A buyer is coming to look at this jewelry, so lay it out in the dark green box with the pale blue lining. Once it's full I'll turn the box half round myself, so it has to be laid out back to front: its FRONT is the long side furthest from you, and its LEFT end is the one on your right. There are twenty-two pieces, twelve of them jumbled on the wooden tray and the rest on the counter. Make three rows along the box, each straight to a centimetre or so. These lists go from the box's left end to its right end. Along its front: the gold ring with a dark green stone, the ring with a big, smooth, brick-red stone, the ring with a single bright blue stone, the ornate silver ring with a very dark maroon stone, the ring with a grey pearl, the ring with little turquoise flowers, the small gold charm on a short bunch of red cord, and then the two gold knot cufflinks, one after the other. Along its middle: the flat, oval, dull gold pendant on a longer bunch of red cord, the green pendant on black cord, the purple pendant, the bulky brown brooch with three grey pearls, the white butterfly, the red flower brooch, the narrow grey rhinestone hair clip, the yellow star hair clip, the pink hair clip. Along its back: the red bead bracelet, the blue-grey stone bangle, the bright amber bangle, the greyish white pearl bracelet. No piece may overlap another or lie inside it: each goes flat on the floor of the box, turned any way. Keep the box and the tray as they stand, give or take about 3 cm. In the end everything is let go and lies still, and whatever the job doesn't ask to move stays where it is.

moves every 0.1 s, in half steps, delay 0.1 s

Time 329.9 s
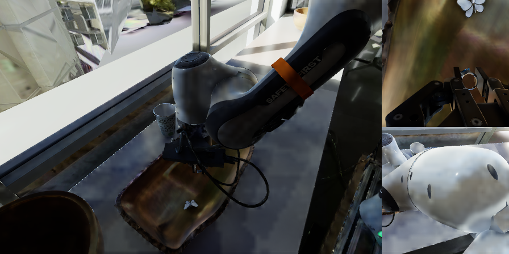C541 R503627347502600502402502520024e599496326

R538484565497492505490
R538486565495492505490
R538486567495492505490
R542488576497492505490
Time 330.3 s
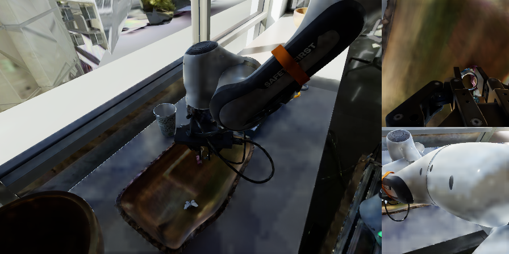C541 R509626359502600501402502517024e602495329

R536488566497492505490
R536488568497492505490
R537488570497492505490
R540488577497492505490
